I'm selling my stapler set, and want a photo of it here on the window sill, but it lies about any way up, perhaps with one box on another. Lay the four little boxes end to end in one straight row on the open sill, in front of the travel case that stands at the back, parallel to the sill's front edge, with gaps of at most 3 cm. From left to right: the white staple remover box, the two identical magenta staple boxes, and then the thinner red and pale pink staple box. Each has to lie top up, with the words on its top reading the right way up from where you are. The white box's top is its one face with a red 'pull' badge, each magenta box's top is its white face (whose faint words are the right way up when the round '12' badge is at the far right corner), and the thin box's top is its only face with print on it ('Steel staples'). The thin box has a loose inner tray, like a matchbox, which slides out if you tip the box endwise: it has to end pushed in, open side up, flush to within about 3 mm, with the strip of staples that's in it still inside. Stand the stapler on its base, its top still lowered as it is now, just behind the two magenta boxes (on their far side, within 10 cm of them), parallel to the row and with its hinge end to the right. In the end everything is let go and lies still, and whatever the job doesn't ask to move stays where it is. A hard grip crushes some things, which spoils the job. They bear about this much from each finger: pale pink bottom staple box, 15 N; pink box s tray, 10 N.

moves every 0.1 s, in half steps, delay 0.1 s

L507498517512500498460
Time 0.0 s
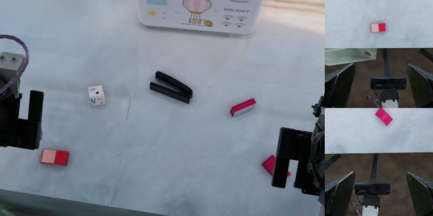C565 R563683297508589544598500482087 L428680319508586550599500483087

L513496536524498497460
L535504547532500495460
L558504550540502494460
L563498547541500492466
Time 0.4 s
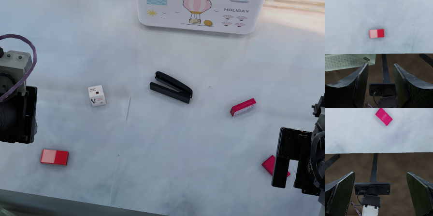C565 R563683297508589544598500482087 L431684323510584553598499482033

L562500550541498492485
L560502554539496492500
L564508551537498493500
L566508551537498493500
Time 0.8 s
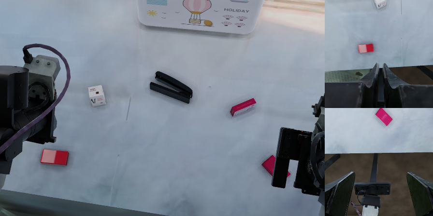C565 R563683297508589544598500482087 L443690328516576562597498478006

L564506551537498493500
L566502553539496490500
L540484543533494491500
L542484542533494491500
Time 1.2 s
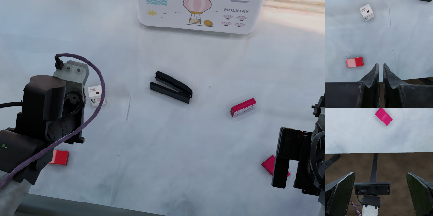C565 R563683297508589544598500482087 L455699333520570568596498474006

L549488546535496491500
L565504545533500491500
L571510546533500489500
L570508555535498489500
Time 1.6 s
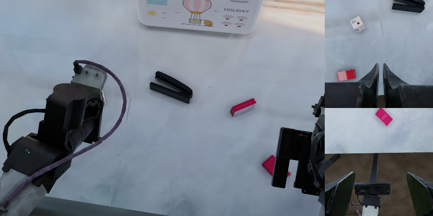C565 R563683297508589544598500482087 L464702336524562574596498471006

L571514557533498487500
L571520557531498488500
L573516556531498488500
L573512556533498487500
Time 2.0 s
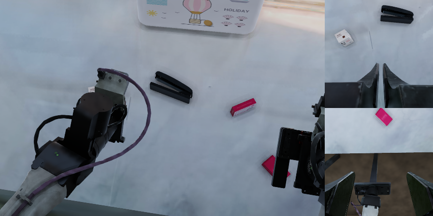C565 R563683297508589544598500482087 L475710341529554579595497468006

L574512554532500485500
L572514552532500485500
L572514552532500485500
L572514550532500485500
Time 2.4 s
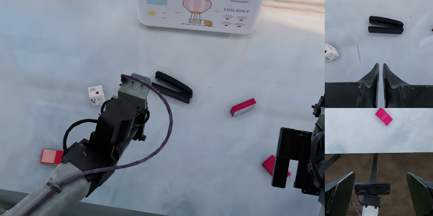C565 R563683297508589544598500482087 L487717347534545582593497464006

L572514550532500485500
L572514548532500485500
L563520542527500488500
L549520533521500491500
